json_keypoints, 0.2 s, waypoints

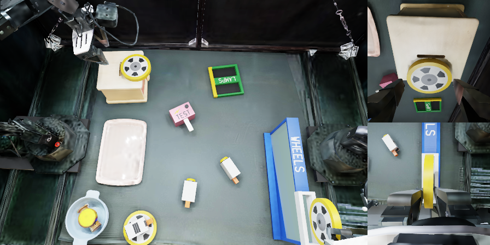R -223 -276 264, 34 4 -94, 1 -100 -4, 14. L 238 285 206, 3 -33 -94, 99 11 0, 61. Camera -201 28 784, 36 2 -93, 4 -100 -1
{"right": {"points": [-264.6, -280.5, 376.9, -223.6, -259.5, 264.9, -223.3, -293.0, 263.7]}, "left": {"points": [233.7, 324.4, 319.2, 278.0, 289.3, 205.8, 197.4, 280.6, 206.0]}}

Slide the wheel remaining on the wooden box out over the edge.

{"right": {"points": [-262.1, -285.0, 375.6, -222.2, -267.3, 263.4, -221.8, -287.2, 262.1]}, "left": {"points": [233.7, 324.5, 319.1, 277.7, 289.3, 205.8, 197.7, 280.6, 206.0]}}
